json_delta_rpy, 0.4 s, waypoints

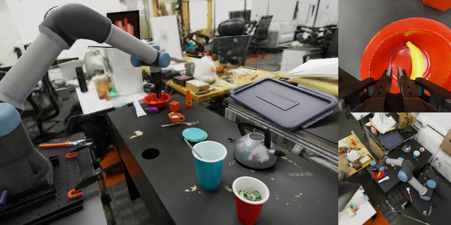R 679 389 54, 0 0 -100, -79 -61 0, 10. Camera 206 -642 462, 42 80 -43, 87 -49 -9

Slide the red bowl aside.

{"arm": {"position": {"x": 24.1, "y": 20.1, "z": 1.7}, "rotation": {"roll": 0.0, "pitch": -0.1, "yaw": -0.1}}}
